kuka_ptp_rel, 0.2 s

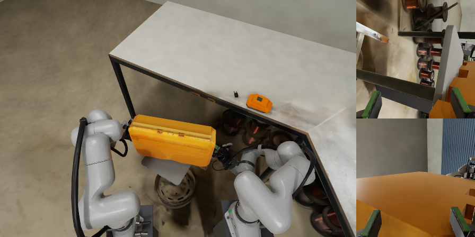R joints 119 -94 -155 -105 59 87 -91, 430 -199 851, 39 72 57, 27 50 -82, 90. L joints 12 63 1 -95 -66 110 70, 559 233 773, -3 -88 -48, -4 -48 88, 91. Camera -178 22 2120, 55 -2 -83, -5 -100 -2

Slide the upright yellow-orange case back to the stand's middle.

R: PTP_REL {A1 -0.20, A2 -0.08, A3 -0.41, A4 -1.37, A5 -0.16, A6 0.50, A7 -1.78}
R: GRIP(90.8)
L: PTP_REL {A1 0.35, A2 -0.56, A3 0.50, A4 -1.40, A5 0.15, A6 -0.35, A7 1.32}
